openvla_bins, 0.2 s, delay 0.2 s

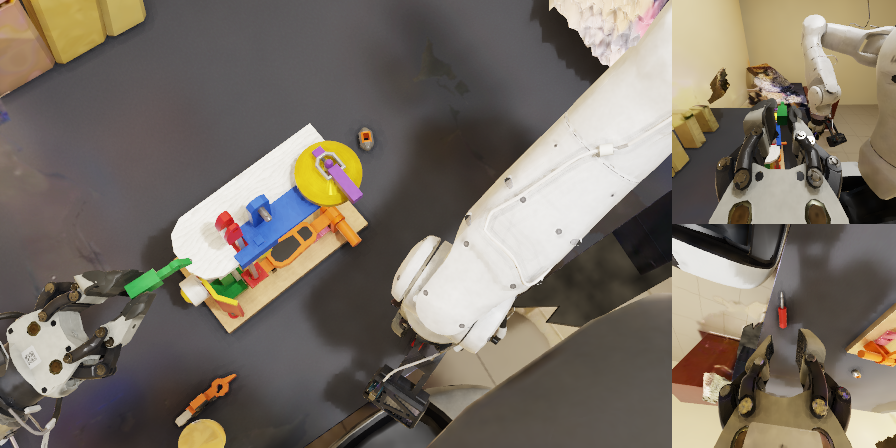R 113 131 931, 0 29 96, -83 -53 16, 32. L -173 57 633, 81 -59 -6, 56 80 -23, 13. Camera 1001, 0 -27 -96

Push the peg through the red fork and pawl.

129 129 130 129 131 128 68 128 128 128 128 128 128 0
